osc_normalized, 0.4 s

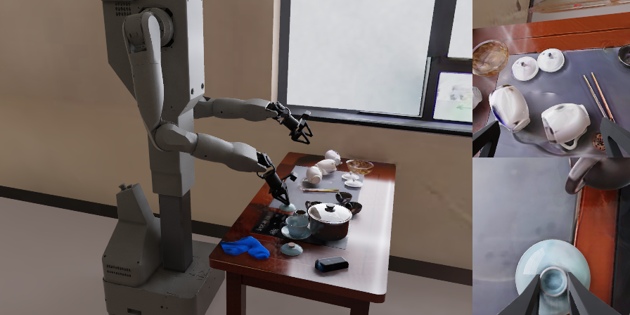R 564 -39 32, 55 6 -83, 11 -99 0, 24. L 603 285 231, 78 7 -62, -2 -99 -15, 89. Base. Camera 880 -1814 892, -28 90 -34, 96 30 0

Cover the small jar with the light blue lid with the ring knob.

[0.016, 0.018, 0.108, 0.019, -0.002, 0.007, 0.58, 0.000, 0.000, 0.000, 0.000, 0.000, 0.000, -0.98, 0.000, 0.000, 0.000]
